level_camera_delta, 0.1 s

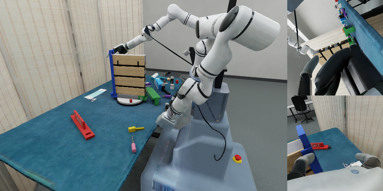R -241 173 1129, -61 37 -70, -71 14 69, 86, tips -5 74 141, -13 147 153, -15 87 76, -34 79 72, -51 80 66. L 103 383 675, -5 -5 100, -38 93 3, 72, tips 5 78 138, 19 142 152, 21 87 84, 37 78 73, 54 80 67. Camera 486, 0 40 92, 100 1 0

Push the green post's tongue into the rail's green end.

R497501492500500500506t500500500 L500500500500500500506t500500500i500499500r500500500
